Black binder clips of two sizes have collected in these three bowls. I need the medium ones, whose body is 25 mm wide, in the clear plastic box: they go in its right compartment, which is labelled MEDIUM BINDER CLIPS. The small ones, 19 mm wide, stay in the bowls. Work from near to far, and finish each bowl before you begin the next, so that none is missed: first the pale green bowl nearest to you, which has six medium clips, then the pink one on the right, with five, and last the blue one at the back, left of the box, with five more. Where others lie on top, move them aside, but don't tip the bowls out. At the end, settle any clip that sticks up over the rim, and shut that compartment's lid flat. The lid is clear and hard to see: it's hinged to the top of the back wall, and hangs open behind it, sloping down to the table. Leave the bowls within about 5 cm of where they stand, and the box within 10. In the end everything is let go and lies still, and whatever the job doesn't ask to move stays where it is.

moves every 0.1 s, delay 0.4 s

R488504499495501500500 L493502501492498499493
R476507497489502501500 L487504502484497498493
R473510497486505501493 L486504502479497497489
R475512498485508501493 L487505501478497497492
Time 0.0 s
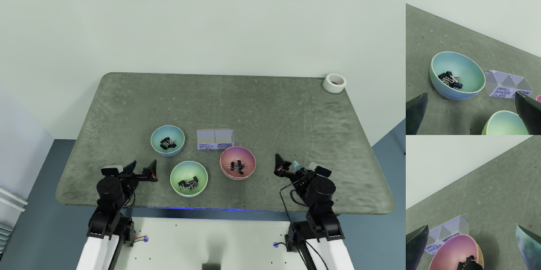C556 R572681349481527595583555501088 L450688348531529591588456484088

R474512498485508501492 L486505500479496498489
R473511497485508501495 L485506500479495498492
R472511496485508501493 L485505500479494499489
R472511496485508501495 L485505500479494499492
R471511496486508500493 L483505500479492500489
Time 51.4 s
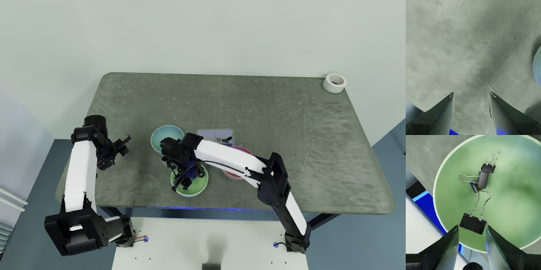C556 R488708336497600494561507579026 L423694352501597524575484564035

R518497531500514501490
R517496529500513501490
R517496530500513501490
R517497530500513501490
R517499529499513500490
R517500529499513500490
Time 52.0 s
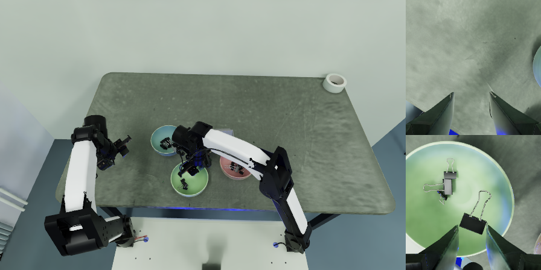C556 R497708349496600495576506565026 L423694352501597524575484564035

R517499529499513500490
R517499529499514501490
R517500529499514501490
R517501529498514501490
R517501528498514501490
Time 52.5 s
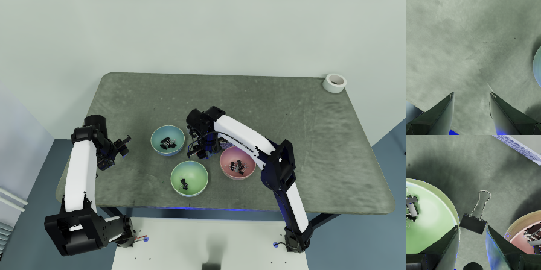C556 R506707365495600496588506547026 L423694352501597524575484564035

R518501528499514501490
R517501528499514501490
R516502529500515502490
R517505528500515502490
R512515520499511501490
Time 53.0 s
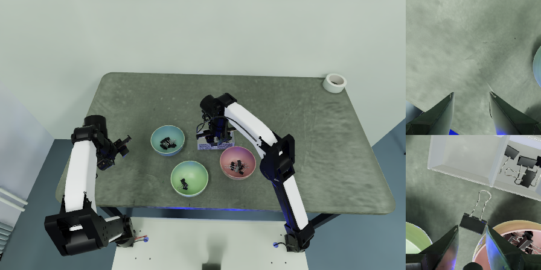C556 R515707380494600497597507525026 L423694352501597524575484564035

R507525513497507499490
R500531505498503499490
R497532500
R496524501
R495516503
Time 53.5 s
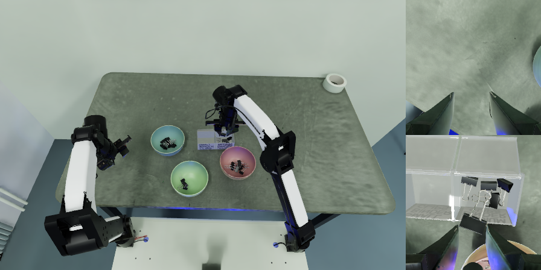C556 R522712391493600497600508505026 L423694352501597524575484564035

R496506503502499502514
R497501502501499502506
R497498501
R498499500
R498499501
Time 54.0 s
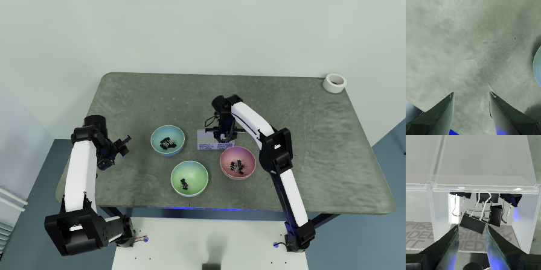C556 R522724391493600496600507504027 L423694352501597524575484564035

R498498501
R499498501
R499486500501500499500
R500474499502500497500
R502462494503500496500
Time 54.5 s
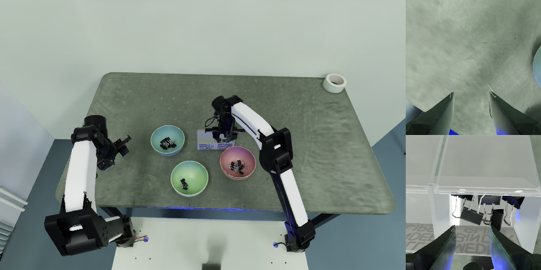C556 R522724391492600496600508504032 L423694352501597524575484564035

R503456489503500496500
R503470492502501497500
R503489496
R503503498
R502504499
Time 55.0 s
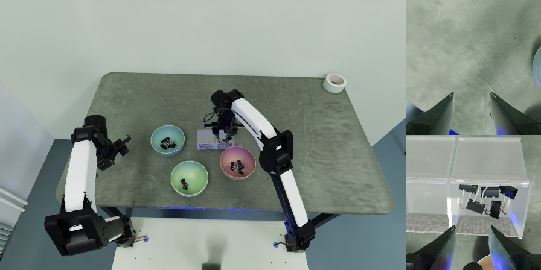C556 R521710391494600501600506505032 L423694352501597524575484564035

R502502499
R502502499
R501502499
hold
hold
